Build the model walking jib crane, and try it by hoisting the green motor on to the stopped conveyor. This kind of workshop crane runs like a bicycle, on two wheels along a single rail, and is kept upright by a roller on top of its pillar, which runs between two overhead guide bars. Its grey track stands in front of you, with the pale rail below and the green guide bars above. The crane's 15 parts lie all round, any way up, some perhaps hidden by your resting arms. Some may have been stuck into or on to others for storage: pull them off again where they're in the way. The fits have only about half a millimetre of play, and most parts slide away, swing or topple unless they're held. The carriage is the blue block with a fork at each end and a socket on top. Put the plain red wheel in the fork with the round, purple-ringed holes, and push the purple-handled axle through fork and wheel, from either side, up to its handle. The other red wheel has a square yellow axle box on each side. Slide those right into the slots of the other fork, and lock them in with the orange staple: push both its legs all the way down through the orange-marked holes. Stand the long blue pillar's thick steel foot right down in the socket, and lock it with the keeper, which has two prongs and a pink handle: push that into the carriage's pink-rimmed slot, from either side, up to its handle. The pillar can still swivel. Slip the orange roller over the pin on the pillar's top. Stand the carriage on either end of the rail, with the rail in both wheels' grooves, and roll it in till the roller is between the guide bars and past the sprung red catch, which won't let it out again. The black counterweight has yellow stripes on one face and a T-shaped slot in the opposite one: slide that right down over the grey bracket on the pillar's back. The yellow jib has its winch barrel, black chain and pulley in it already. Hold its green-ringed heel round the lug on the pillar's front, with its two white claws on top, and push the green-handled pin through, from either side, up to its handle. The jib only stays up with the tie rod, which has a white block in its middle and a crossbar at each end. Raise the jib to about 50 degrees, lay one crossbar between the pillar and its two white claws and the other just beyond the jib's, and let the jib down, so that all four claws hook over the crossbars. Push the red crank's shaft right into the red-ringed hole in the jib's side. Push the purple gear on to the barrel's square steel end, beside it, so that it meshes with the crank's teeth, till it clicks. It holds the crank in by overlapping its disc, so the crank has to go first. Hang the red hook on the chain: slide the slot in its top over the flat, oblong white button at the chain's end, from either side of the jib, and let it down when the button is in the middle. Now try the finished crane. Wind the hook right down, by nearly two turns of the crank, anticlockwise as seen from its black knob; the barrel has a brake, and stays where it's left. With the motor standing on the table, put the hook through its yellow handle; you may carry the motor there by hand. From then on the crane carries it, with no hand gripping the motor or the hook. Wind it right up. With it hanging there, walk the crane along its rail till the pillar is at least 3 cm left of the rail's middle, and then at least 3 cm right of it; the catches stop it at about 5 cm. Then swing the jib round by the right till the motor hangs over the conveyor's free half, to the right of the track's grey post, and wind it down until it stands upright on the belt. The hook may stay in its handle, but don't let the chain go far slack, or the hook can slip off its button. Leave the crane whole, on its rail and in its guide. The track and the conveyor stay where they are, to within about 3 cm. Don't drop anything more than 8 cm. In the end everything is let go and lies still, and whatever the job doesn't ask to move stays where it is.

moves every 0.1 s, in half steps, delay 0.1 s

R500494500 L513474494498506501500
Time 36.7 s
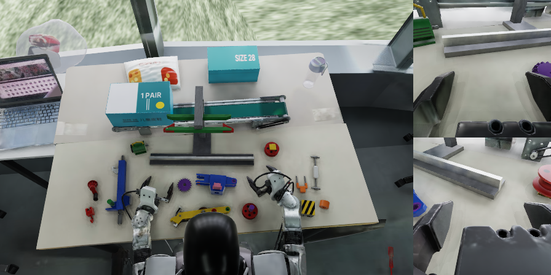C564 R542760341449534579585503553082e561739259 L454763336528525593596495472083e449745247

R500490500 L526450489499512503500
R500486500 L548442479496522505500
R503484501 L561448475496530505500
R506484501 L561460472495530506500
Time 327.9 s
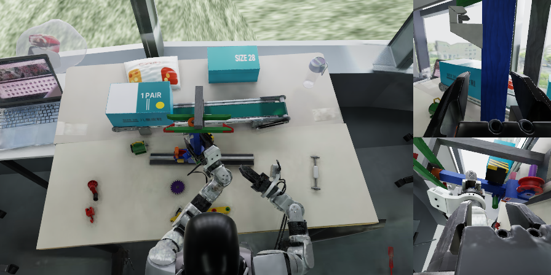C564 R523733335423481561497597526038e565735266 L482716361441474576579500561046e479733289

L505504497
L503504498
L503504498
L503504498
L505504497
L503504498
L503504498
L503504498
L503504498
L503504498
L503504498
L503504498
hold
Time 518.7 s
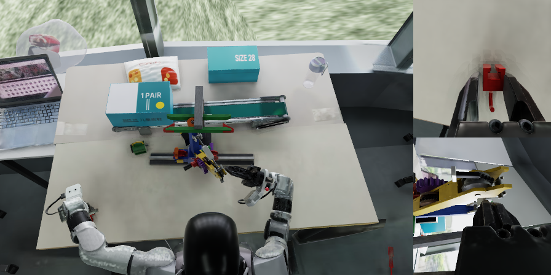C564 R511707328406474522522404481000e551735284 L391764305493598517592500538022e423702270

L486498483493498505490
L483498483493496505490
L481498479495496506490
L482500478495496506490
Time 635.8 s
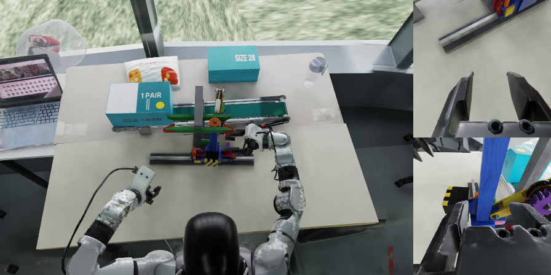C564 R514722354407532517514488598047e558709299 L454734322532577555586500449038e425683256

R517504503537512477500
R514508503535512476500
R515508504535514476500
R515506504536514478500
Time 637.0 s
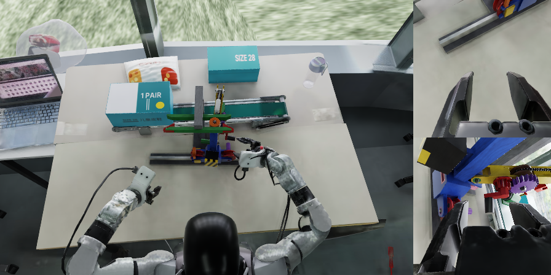C564 R522729354433544560513427568047e572711285 L454734322532577555586500449038e425683256

R524506510536518475493
R516506513526514482500
R510504518516510489500
R506504520511508495500
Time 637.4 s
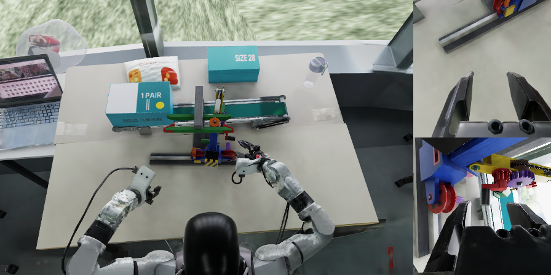C564 R523731355442541570508417555040e574711284 L454734322532577555586500449038e425683256

R505504521509508496500
R508502521508508494500
R508502521508508494500
R510498518508506497500
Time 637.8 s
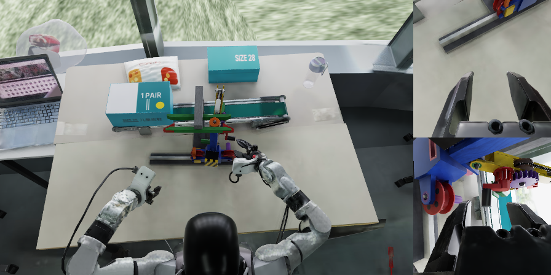C564 R522732358444540573506414551040e572713285 L454734322532577555586500449038e425683256

R511496512504504499500
R511492509
R510492508
R509492506
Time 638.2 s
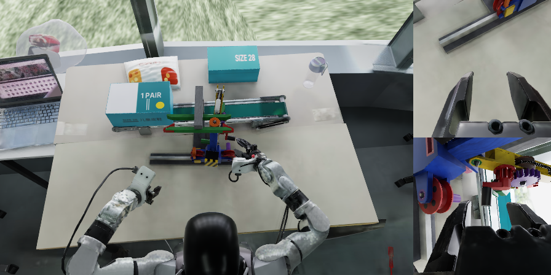C564 R522733358445539573506414551040e572713285 L454734322532577555586500449038e425683256

R509492506
R509492506
R509492506
R509492506
R509492506
R507494507
R506494505
R505494504
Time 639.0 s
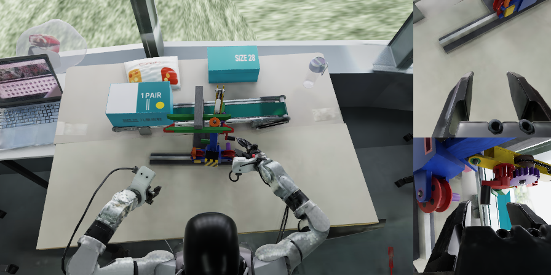C564 R523733359445539574506414550040e572713285 L454734322532577555586500449038e425683256

R502494503
R502494503
R502496503
R502496503
R502496503
R501496502
R501496502
R501496502
R501496502
R501496502
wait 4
R498506508
R495512518500502500500
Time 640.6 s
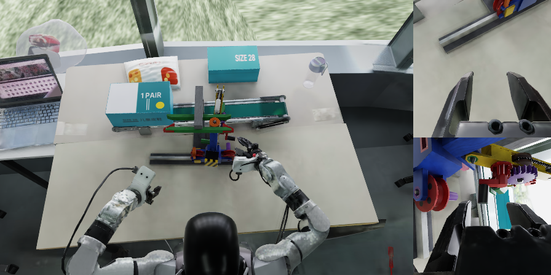C564 R523732359446538575507413550040e571713286 L454734322532577555586500449038e425683256

R494520523
R493528522499502498500
R492524520
R490518517
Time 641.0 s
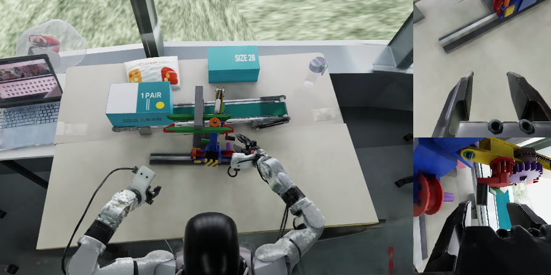C564 R522734363446537576509413549040e569714288 L454734322532577555586500449038e425683256

R487516514
R492514506
R492512506
R490510507
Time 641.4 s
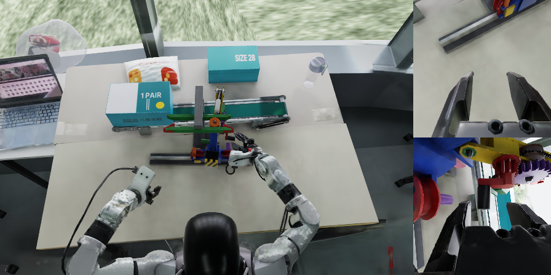C564 R521735366447537576509413549040e566715290 L454734322532577555586500449038e425683256

R488512511
R487512509
R492510506499498498460
R496508501501498497460
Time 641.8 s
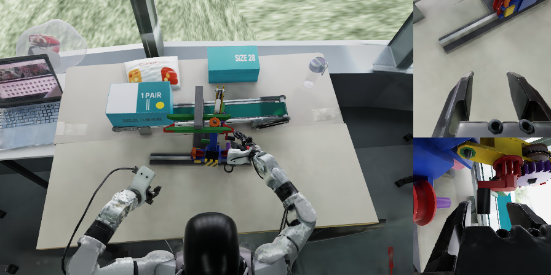C564 R520736368447537576509413549033e565716292 L454734322532577555586500449038e425683256

R496506498501498497475
R496504498502500499484
R496504498500500500484
R496504498500500500484
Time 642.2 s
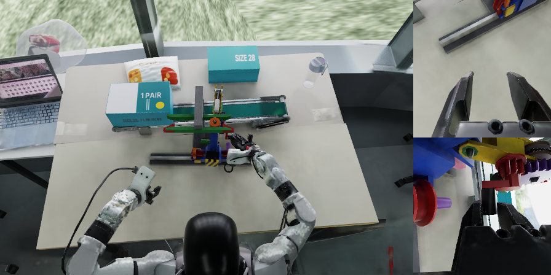C564 R520737368447538576508413549017e564716292 L454734322532577555586500449038e425683256

R496504498
R493504497
R494504499
R496504498
